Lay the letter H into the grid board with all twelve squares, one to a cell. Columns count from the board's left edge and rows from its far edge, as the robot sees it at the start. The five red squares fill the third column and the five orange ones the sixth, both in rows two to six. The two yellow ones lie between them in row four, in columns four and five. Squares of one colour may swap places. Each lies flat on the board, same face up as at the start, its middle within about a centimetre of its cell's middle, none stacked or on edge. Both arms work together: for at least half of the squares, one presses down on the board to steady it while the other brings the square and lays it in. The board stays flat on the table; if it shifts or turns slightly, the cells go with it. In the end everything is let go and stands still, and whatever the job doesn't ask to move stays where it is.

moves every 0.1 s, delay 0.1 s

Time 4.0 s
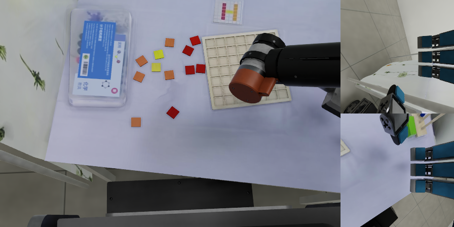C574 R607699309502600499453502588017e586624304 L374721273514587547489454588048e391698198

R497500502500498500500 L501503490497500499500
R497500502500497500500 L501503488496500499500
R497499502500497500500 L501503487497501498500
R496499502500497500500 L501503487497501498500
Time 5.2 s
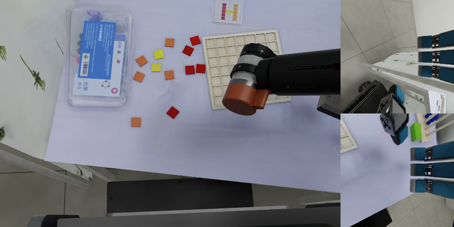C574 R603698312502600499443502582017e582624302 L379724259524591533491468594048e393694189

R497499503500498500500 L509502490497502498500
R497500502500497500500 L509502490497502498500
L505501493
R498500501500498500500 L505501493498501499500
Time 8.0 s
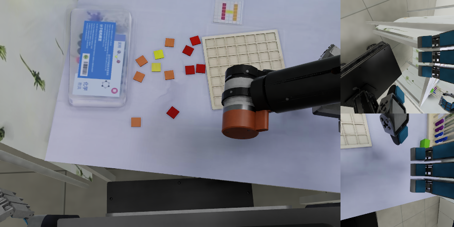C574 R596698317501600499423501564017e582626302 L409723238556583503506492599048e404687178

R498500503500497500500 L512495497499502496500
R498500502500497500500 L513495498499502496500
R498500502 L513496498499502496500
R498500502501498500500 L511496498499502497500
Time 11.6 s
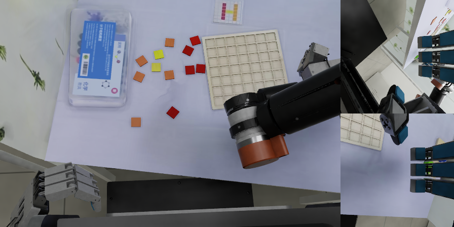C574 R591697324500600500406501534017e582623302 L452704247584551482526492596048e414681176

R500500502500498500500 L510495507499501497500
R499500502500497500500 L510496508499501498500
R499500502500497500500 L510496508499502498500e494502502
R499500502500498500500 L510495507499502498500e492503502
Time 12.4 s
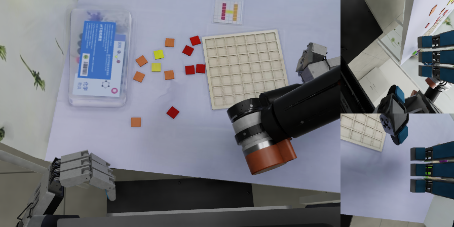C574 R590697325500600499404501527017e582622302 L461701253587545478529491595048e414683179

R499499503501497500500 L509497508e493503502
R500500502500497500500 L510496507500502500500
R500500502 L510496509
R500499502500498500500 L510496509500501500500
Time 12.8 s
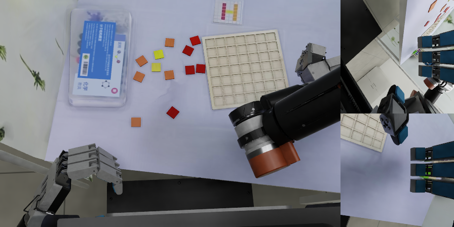C574 R590697326500600500403500523017e582621302 L464699256586545476531492595048e414684180

R499499502500497500500 L510496509500502500500
R499500503500497500500 L509497509e495504505
L505498506e492503502
R500500501500499500500 L506497505500501500500
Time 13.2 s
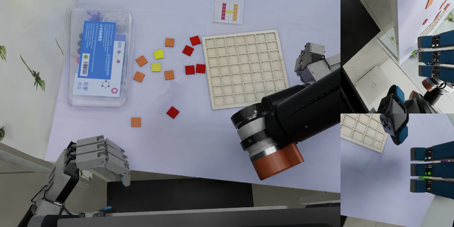C574 R590697327500600500402500519017e582620302 L468698260585545474533492594049e414686183

R500500502500498500500e497495498 L509497508500502501500
R500500502500497500500e498494498 L510496508
R500499503501497500500 L510496509
R500499502501498500500 L510497509501501500500e496505508
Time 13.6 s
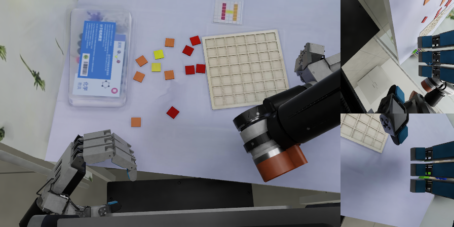C574 R590697328500600500401500516017e582619301 L472697264585546472535492594049e414687185

R500499502500498500500 L509497508e493506508
R499500502500497500500 L508496507500502500500
L506497506
R500500501500499500500 L506498506500501500540
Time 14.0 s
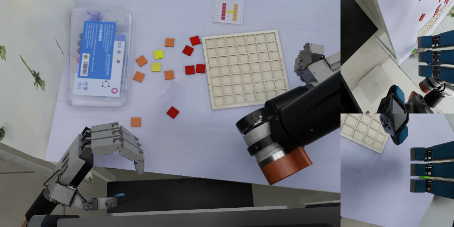C574 R590697328500600500401500512017e582618302 L475695267584546471536492593049e413688187

R500500502500498500500 L506498506500501500540
R500500502 L506498505501500500540
R500500502500498500500 L506498505500500500540e494503504
L505498505500501500539e492504504
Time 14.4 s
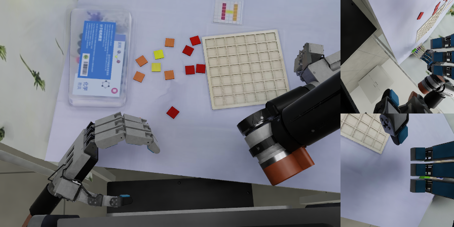C574 R589697329500600500400500510017e582618302 L478695270584546470537492593109e414689190

L504498503500501500522
R500500501500499500500 L504499504500501501507
L504499503
R500500501500498500500 L503499503
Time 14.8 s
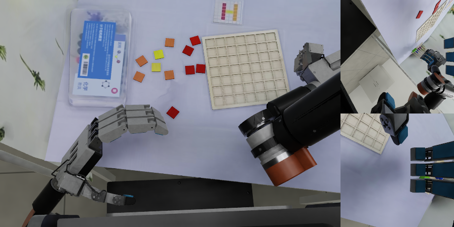C574 R589697329500600500400500509017e582618302 L480694271583547469539492592139e412690191

L503499503
L502499503e494502503
R500500501 L502499502e492503503
L502499501
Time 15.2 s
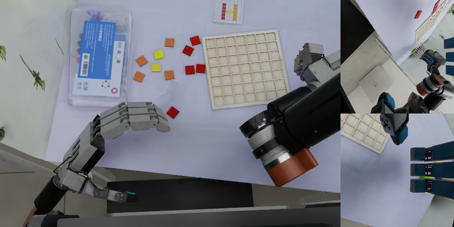C574 R589697330500600500400500507017e583617302 L481694273583547469539492592139e411691193

L502499502
R500500501500498500500 L502499502
L502499502
L502500501
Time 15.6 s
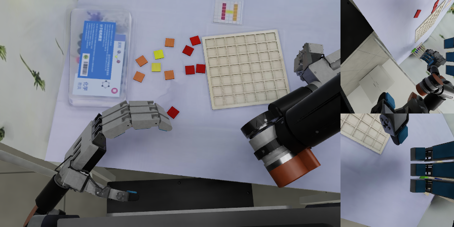C574 R589697330500600500400500506017e583617302 L482693274583547469539492592139e411691193

L501500501
L501499502500501500500e494503504
L502499502e493503504
R500500501e504502502 L502499501
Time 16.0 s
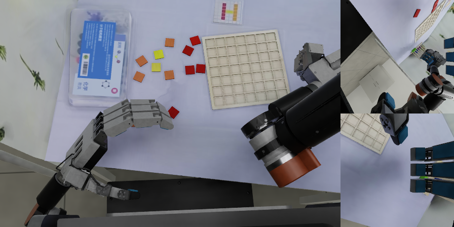C574 R589697330500600500400500506017e583617302 L483693274583547468540492591139e410692194

Re504502502 L502500502
R500500500500499500500 L502500502
hold
hold
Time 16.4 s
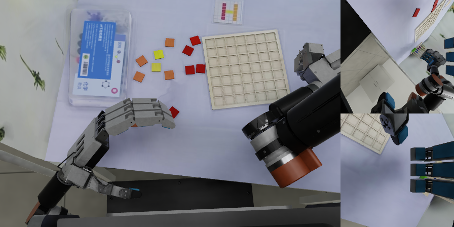C574 R590697330500600500400500505017e583617302 L483693275583547468540492591139e410692195

hold
hold
hold
R499501501500499501500e501499501
R497502506501498502500e502499501
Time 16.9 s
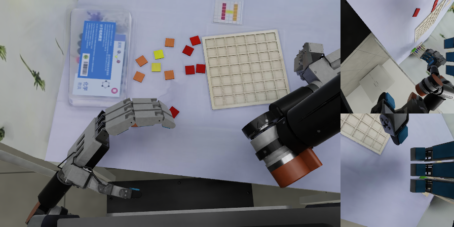C574 R589697330500600500400500504017e584617302 L483693275583547468540492591139e410692195

R494502513502496503500e503500501
R490503518503494504500e504500502
R487503523504493505500e504501502
R484503527505491506500e505500502
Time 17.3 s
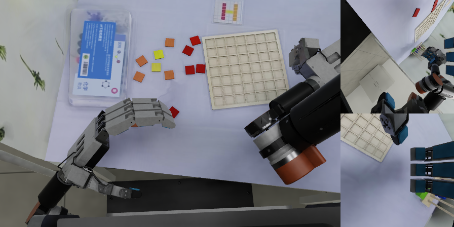C574 R585698337494600503400494497017e585617303 L483693275583547468540492591139e410692195

R481502531505489506500e506500502
R478501532505488506500e507500503
R475499533506486506500e508500503
R472498533506483505500e509500503
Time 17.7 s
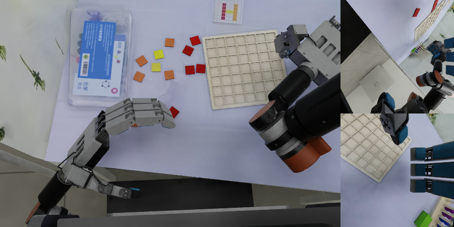C574 R575699350483598509404485478017e588618304 L483693275583547468540492591139e410692195

R470497531505482504500e510500503
R469496528504481503500e510499503
R467495524505479502500e511499503
R467495519505478501500e511499503
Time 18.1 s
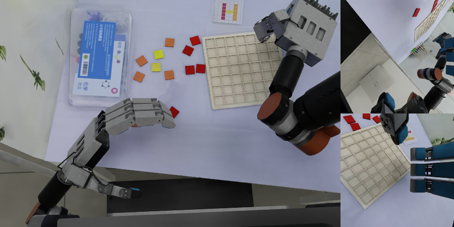C574 R558698364473596509418482446017e592618306 L483693275583547468540492591139e410692195

R468496514503478499500e511499503
R470498509503478497500e511499503
R472500504503478496500e510500503
R476502498502479495500e510500502
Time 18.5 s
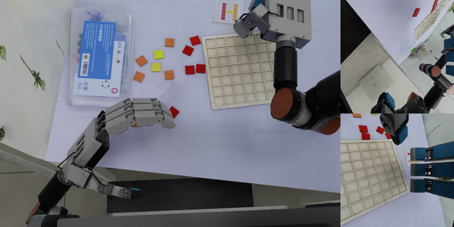C574 R543697367474596504442487420017e597617307 L483693275583547468540492591139e410692195

R478504494502479494500e510499502
R483507492502480492500e509500502
R487509490502482492500e509500502
R491511488501483492500e508500501
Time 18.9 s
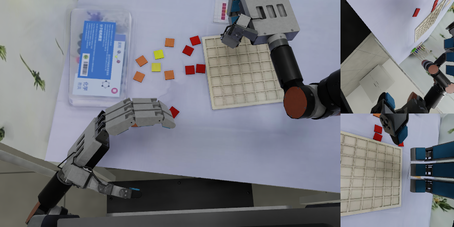C574 R535700363484599500469495405017e601617308 L483693275583547468540492591139e410692195

R494511487501485492500e508499501
R497510489501487492500e507500501
R499510489501489493500e506499501
R501508492501491495500e504500501
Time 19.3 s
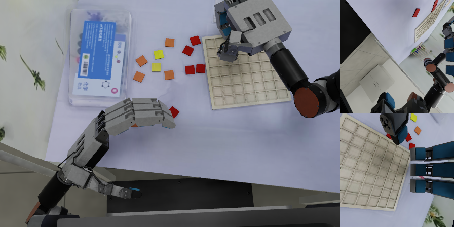C574 R533705358495600499487499401017e604617309 L483693275583547468540492591139e410692195

R501507494500493496500e503499500
R501503497500497498500e502500500
Re501500500
hold
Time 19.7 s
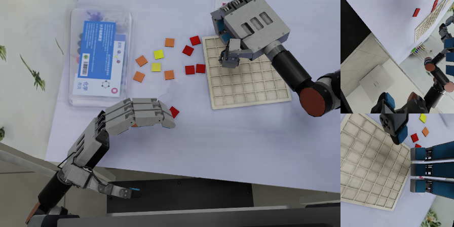C574 R533707355500600500495500400017e605617309 L483693275583547468540492591139e410692195

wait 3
R493501497500498500500e498503500
R475503491500494500500e496510500
R455505484501490499500e493520501
R442504479502487499500e490527500
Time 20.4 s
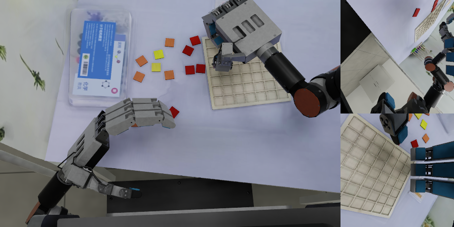C574 R523708351501600501505501400018e603622309 L483693275583547468540492591139e410692195

R436502479503486499500e489533498
R439501485505487498500e488538496
R449503492506490497500e488540493
R462507500507493495500e489540491
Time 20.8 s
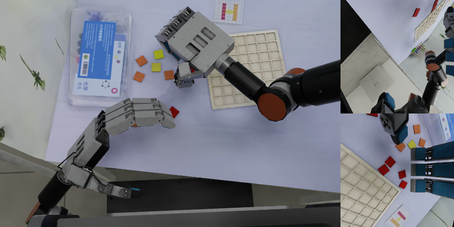C574 R498709344505599511525509404018e599637307 L483693275583547468540492591139e410692195

R475513506506496494500e490538489
R488519509504498492500e492535488
R497523508503499491500e493529488
R501521506502501494500e494522490
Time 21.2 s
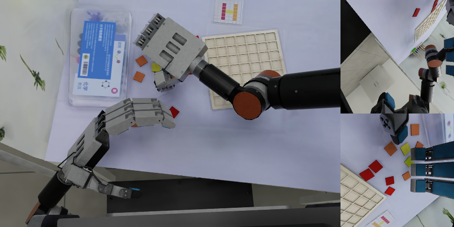C574 R491717347517596520531514406018e595651303 L483693275583547468540492591139e410692195

R502514503501501496500e497513493
R501505500e499504498
hold
hold
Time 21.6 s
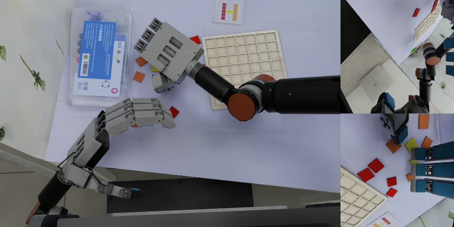C574 R492721348521596521531514406018e594656300 L483693275583547468540492591139e410692195

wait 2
R501504504
R502509508
R501506505
R500504501e493490501
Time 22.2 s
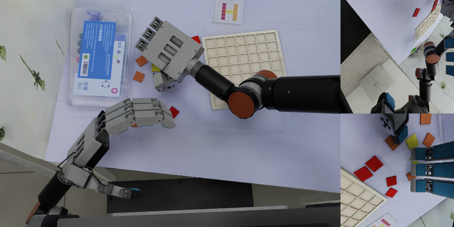C574 R492723350520596521531514406018e593655300 L483693275583547468540492591139e410692195

R500505500e492489501
R501502500
R500500500
R503501504
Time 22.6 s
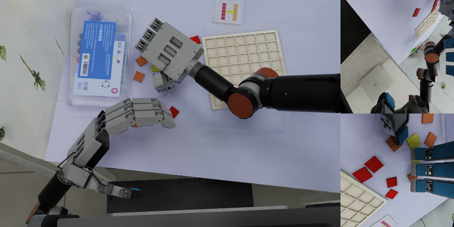C574 R492724350520596521531514406018e591653300 L483693275583547468540492591139e410692195

R506501508
R508500510
R509500511500501500500
R508500511
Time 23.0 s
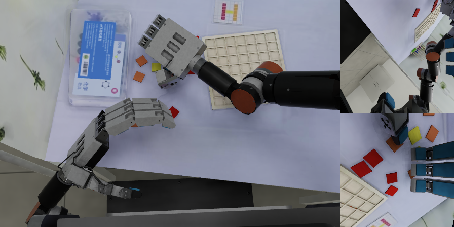C574 R494724353520596520531514406018e592652301 L483693275583547468540492591139e410692195

R508500510500501499500e499493502
R508500510e498493502
R507500510501501500500
R506500508
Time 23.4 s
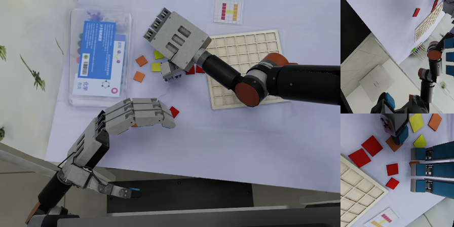C574 R498724358521596520529514405018e592650302 L483693275583547468540492591139e410692195

R506500507
R505500506
R503500503
hold
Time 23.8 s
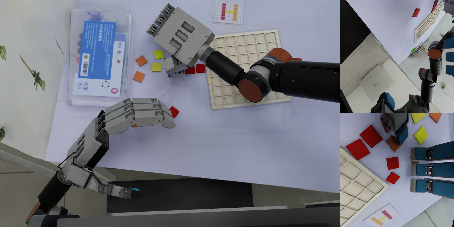C574 R499724360521596520529514405018e593649302 L483693275583547468540492591139e410692195

R500497501
R500494501
R497491498
R495490495
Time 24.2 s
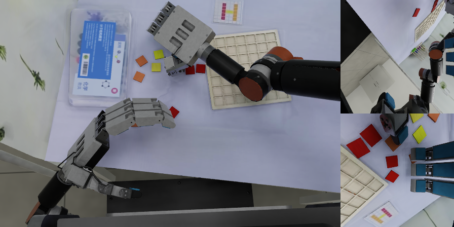C574 R499722360521596520529514405018e593648303 L483693275583547468540492591139e410692195

R494489494
R494490495
R497495498
hold
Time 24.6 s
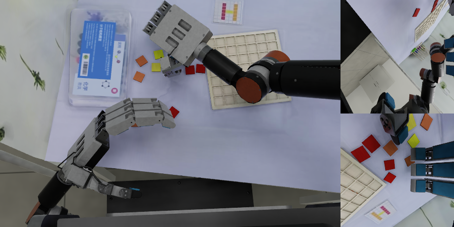C574 R497718358521596520529514405018e594647304 L483693275583547468540492591139e410692195

hold
hold
R501499503500503500500e498502499
R503498510501509502500e494506496
R507499516501515503500e489509493
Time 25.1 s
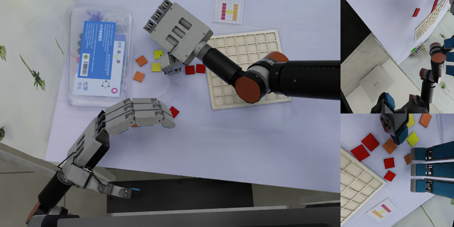C574 R498718360521596520524515404018e593647303 L483693275583547468540492591139e410692195

R515503519500519501500e486511491
R520507516499520500500e486511490
R521510511498518499500e488509491
R515508505498511498500e492505494
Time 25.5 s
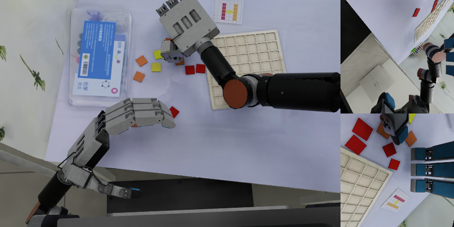C574 R505719368526596514496515401018e588651300 L483693275583547468540492591139e410692195

R505503500499503499500e498502498
hold
hold
hold
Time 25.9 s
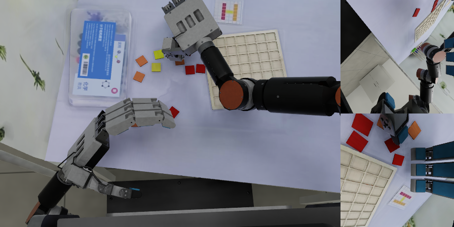C574 R507720369527596511490514401018e587652298 L483693275583547468540492591139e410692195

hold
R500500500500500501500e502501500
R500500501501498505500e507502502
R501501501502496508500e515504505
R503500500503494510500e520505506
R503501496502492512500e524505507
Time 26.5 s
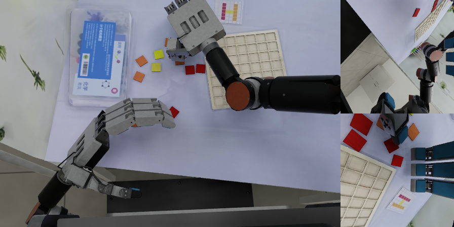C574 R507720369517598513493515401018e591654300 L483693275583547468540492591139e410692195

R505501492502491512500e526504506
R505501488501490512500e526504505
R505502486499490509500e524502505
R505501487499492507500e519501503
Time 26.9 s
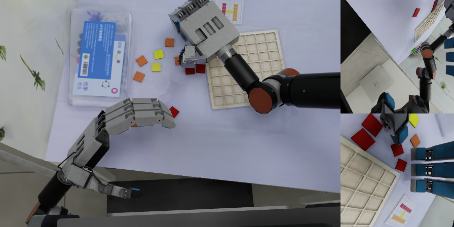C574 R508721364496599515505515401018e601655303 L483693275583547468540492591139e410692195

R504500492499495505500e511501502
R502500498e505500501
hold
hold
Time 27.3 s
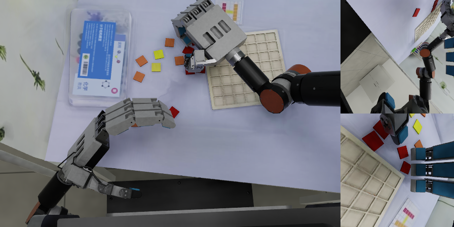C574 R510721361490599513510514401018e606656304 L483693275583547468540492591139e410692195

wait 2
L501500500500501500500e500501502
L505499500502502502500e502501504
L510500499504503504500e504502506
L514500498505505505500e506502509
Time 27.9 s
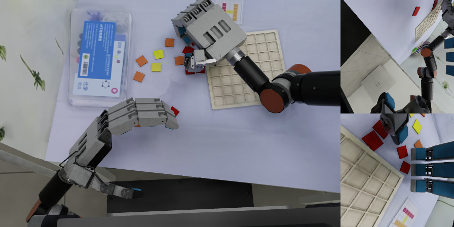C574 R510721362489599513510514402018e606656304 L486693275580550467542491590139e411693197

L517501498506506507500e508503512
L520502499507507508500e509503514
L521504499508508510500e510503517
L522507500509508512500e512502517
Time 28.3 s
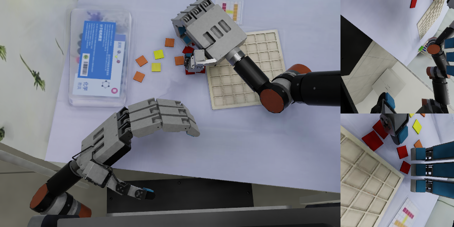C574 R510721362489599513510514402018e606656304 L494694274568564465554489584140e414694203

L522508502509507513500e513502519
L521510504509507514500e513501520
L519513505509507515500e514500522
L516515508508506516500e514499522
